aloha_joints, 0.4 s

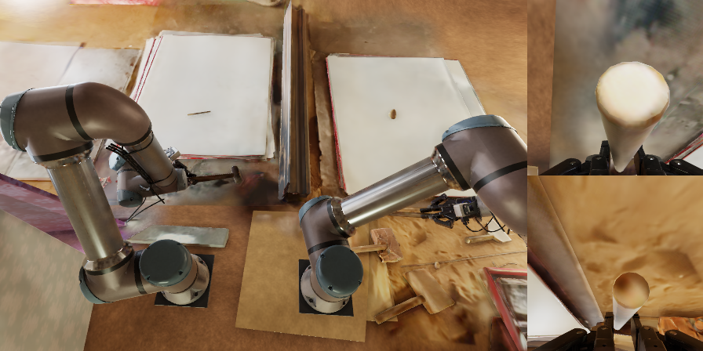R joints 13 -44 89 -89 -75 -166, 300 -632 62, 9 74 -66, -99 13 0, 20. L joints 105 -55 138 -178 -131 84, 406 282 67, 23 -63 -74, 94 34 1, 26. Camera -179 -40 1082, 52 3 -85, 5 -100 0
[1.828, -0.954, 2.404, -3.104, -2.288, 1.465, 0.30, 0.228, -0.759, 1.552, -1.561, -1.317, -2.890, 0.23]

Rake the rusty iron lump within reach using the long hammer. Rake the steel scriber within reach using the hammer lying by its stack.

[1.854, -0.808, 2.376, -3.199, -2.291, 1.500, 0.00, 0.221, -0.658, 1.517, -1.628, -1.321, -2.895, 0.00]
